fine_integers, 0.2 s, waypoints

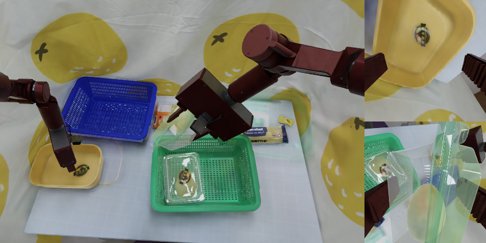R 375 -4 345, -4 61 -79, 36 75 56, 71. L 362 377 138, -15 14 -98, -86 -51 6, 92. Camera 64 -19 890, 52 3 -86, 6 -100 0
37526,-400,34504,-4935,-27862,-9442,7103,36200,37651,13817,-26725,15266,3142,9171

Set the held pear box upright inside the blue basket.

43154,-337,36113,-7304,-24523,-10480,3141,35884,37646,13506,-26716,15305,3228,9174
